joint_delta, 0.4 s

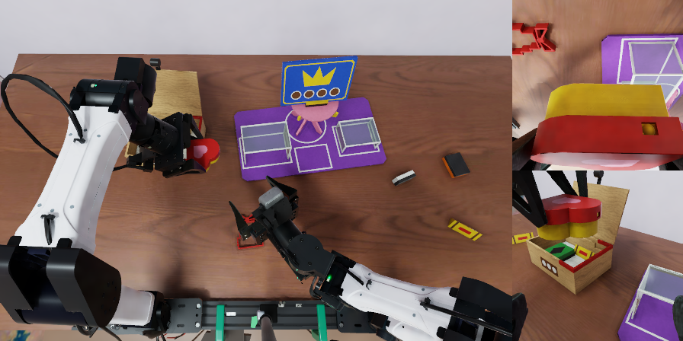R joints 61 82 19 54 25 4, 242 39 187, 80 58 -14, 58 -81 0, 91. L joints -4 97 88 -76 30 -100, 319 151 210, 5 -51 -86, 100 10 -1, 68. Camera 67 36 793, 35 -1 -94, 0 -100 1

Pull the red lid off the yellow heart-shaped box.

R460566553518407487501 L500500500500500500459
